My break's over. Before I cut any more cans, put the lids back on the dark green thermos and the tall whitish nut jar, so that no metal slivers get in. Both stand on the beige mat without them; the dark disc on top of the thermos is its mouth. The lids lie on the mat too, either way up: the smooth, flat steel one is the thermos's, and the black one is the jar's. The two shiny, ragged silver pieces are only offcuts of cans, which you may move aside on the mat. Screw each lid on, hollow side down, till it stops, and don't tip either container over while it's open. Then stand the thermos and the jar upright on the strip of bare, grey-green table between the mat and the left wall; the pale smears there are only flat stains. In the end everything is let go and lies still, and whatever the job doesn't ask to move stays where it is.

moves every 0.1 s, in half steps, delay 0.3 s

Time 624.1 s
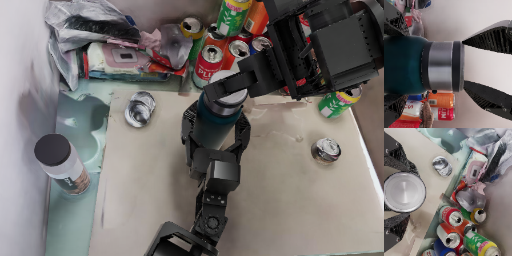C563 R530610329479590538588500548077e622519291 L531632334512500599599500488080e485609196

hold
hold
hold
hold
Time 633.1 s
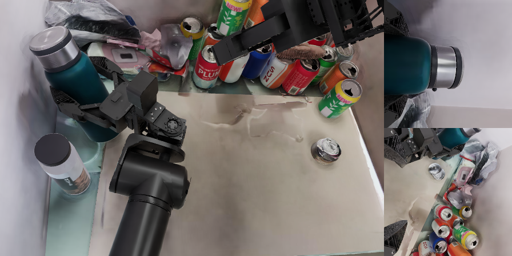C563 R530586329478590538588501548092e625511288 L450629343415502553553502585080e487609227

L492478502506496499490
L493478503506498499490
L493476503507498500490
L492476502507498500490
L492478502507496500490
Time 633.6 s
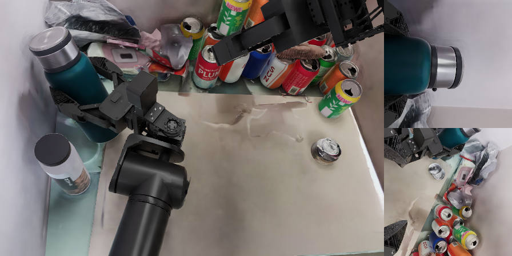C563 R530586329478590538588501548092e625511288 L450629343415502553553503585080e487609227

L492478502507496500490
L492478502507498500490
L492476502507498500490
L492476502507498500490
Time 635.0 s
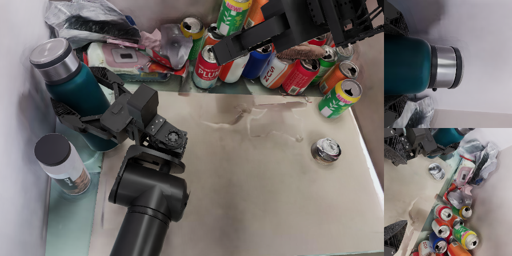C563 R530586329478590538588501548092e625511288 L451631338415502553553501585080e485610224

L516498487
L519498484
L521496483
L525498481e498502492
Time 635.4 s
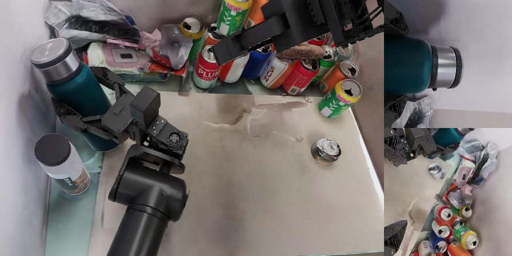C563 R530586329478590538588501548092e625511288 L452631338415500553553501585080e484610225

L525500481e498502492
L524500483
L525502481
L525504481
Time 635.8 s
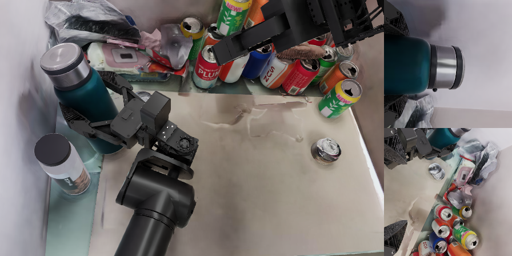C563 R530586329478590538588501548092e625511288 L456630335415500552552501585080e485610223

L524504483
L521506483
L514506487
L510504490
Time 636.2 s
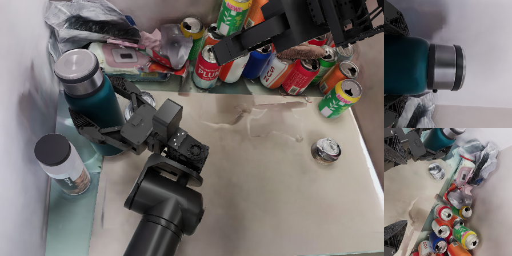C563 R530586329478590538588501548092e625511288 L461630332415499553553501585080e486610221

L510504490
L512504489
L512504489
L511506488
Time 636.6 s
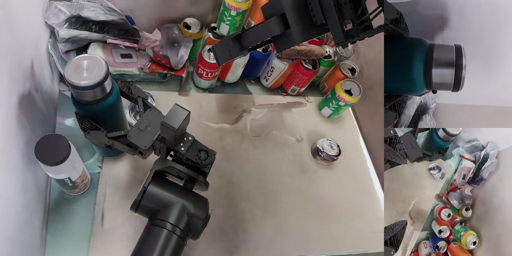C563 R530586329478590538588501548092e625511288 L464630330415499553553501585080e487611220

L507504490
L502504494
L499502494
L498502496
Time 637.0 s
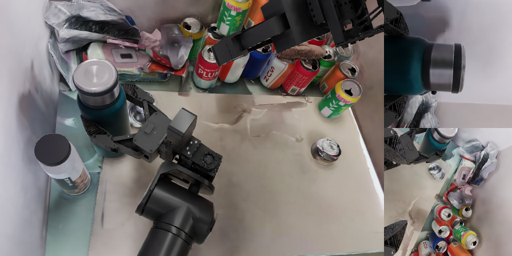C563 R530586329478590538588501548092e625511288 L467631329415500553553501585080e488611219

L498502496
L498502496
L498502496
L498502496
L498502496
L498502496
L498502496
L497502498
L497502498
L498502496
L497482498
L498460499
L484446509506498499490
L471438521510498500490
L452456535511498502490
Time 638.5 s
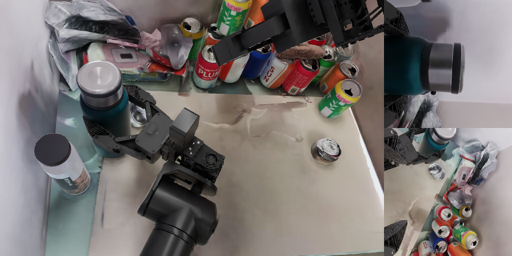C563 R530586329478590538588501548092e625511288 L468631328415501553553503585080e488611219

L441470544513498502490
L439480543512496504490e492494533
L447480534511496502490
L458480529509496501490
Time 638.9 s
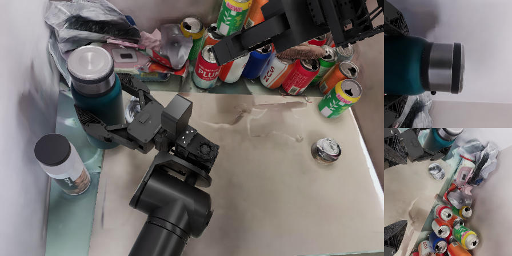C563 R530586329478590538588501548092e625511288 L463625333416500554554501584080e485610220

L473480518507496500490
L475478515509498501490
L475478515510498500490
L473478515509496501490
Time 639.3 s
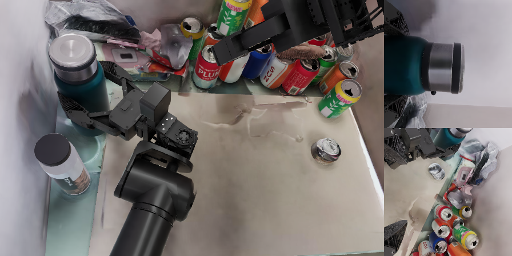C563 R530586329478590538588501548092e625511288 L455626339416498554554500584080e484610225

L477476516509498501490
L480478515507498500490
L479478512507498500490
L479476512507498500490e483494517
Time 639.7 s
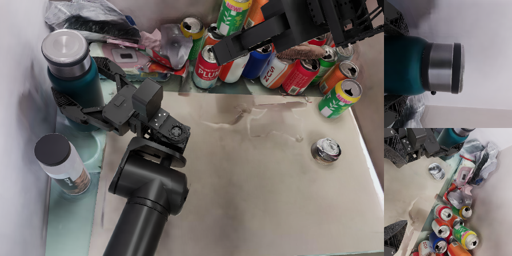C563 R530586329478590538588501548092e625511288 L452626341416497554554499584080e483609227

L480476511507498500490e483492517
L487474508509498501490
L494476505507498500490
L495478504507498500490
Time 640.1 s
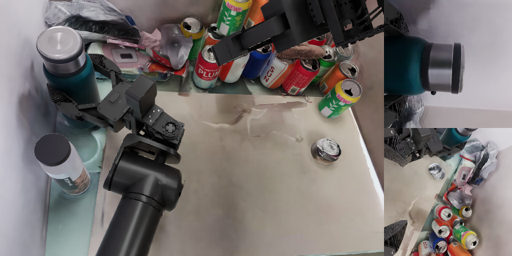C563 R530586329478590538588501548092e625511288 L449626343416497554554499584080e482608229

L495476504507498500490
L495476504507498500490
L495478504507498500490
L495478504507498500490
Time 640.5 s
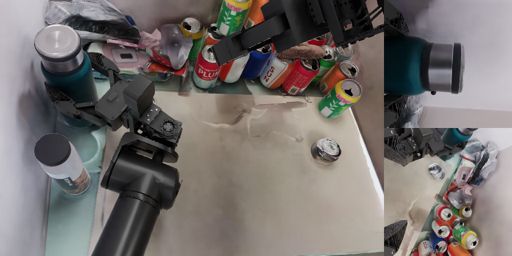C563 R530586329478590538588501548092e625511288 L449626344416496554554499584080e481608230

L495476504507498500490
L495476504507498500490
L495476504507498500490
L495476504507498500490
L495476504507498500490
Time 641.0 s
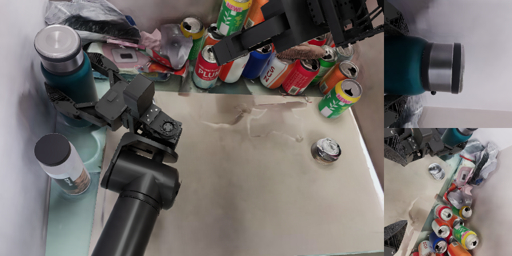C563 R530586329478590538588501548092e625511288 L448626344416496554554499584080e481608230

L495476504506498499490
L496484502
L497490501
L496492499
L496492499
L496492499
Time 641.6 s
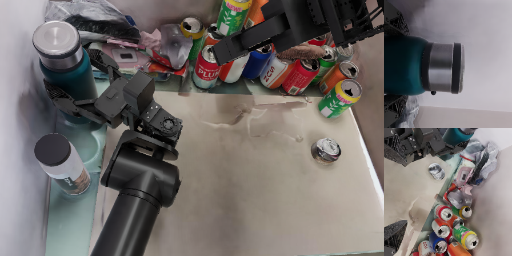C563 R530586329478590538588501548092e625511288 L448624344416495553553497584080e481608230

L496494499
L496494499
L498494499
L498494499
L497496501
hold
hold
L497496501
L497496501
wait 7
L500528500
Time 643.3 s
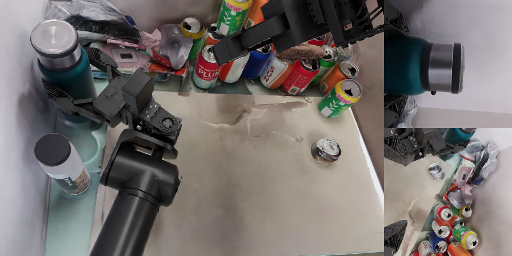C563 R530586329478590538588501548092e625511288 L448623344415495553553497585080e481608230

L500560500
L504554498
L506530499
L505510503
L503510502
L504506501
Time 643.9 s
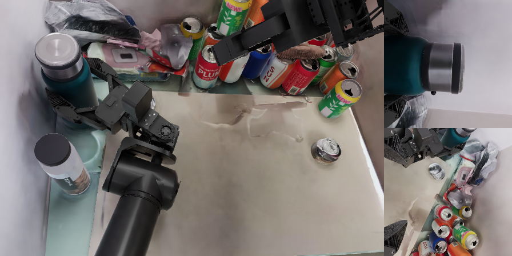C563 R530586329478590538588501548092e625511288 L447631344415495552553496585080e484608233

L504506501500500500514
L503506499500500500513e494498505
L503506499498500499512e493498503
L502510497497500501507
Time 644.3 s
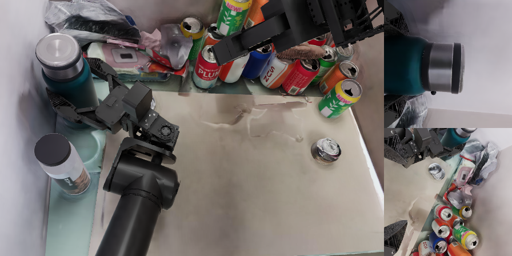C563 R530586329478590538588501548092e625511288 L447632344415494552553496585080e484607234

L504510498
L502512497
L502512497
L503512495
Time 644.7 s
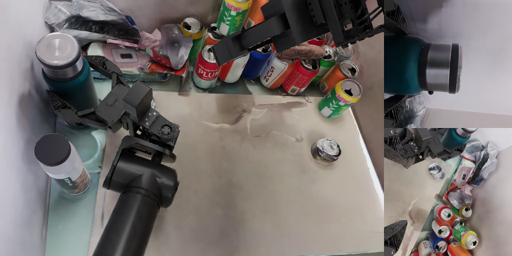C563 R530586329478590538588501548092e625511288 L448631345415494552553495585092e483607234

L529512479
L553512466
L563516461
L543516473
L533514477
